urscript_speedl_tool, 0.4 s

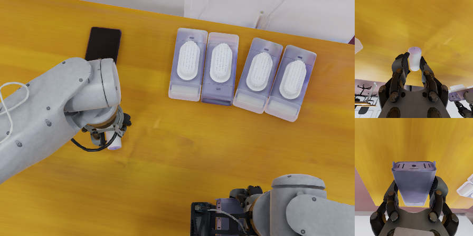R 126 797 66, -17 98 6, 4 -5 100, 82. L -142 823 250, 1 100 -1, 98 0 17, 24. Camera 882, 0 95 33, 100 0 0

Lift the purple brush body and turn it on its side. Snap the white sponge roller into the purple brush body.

speedl(in_tool([0.077, 0.029, -0.031, -0.21, 0.64, 0.21]), a=5) # right
rq_move(167) # right
speedl(in_tool([-0.026, 0.068, -0.088, 0.01, 0.02, 0.34]), a=5) # left
rq_move(255) # left
